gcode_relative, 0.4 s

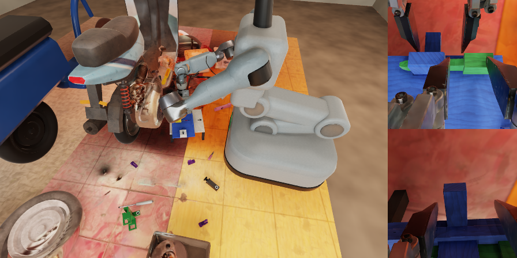R 416 -159 95, -7 24 -97, -94 -33 -1, 51. L 377 -131 139, 21 -66 -72, -94 -33 2, 31. Camera 63 880 1126, 16 -63 -76, -97 -25 0

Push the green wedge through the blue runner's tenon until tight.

T1 G91 G1 X0.0 Y0.0 Z0.0 A0.0 B0.0 C0.0 S51.0
T2 G91 G1 X4.1 Y1.7 Z-0.4 A0.0 B0.0 C0.0 S29.8
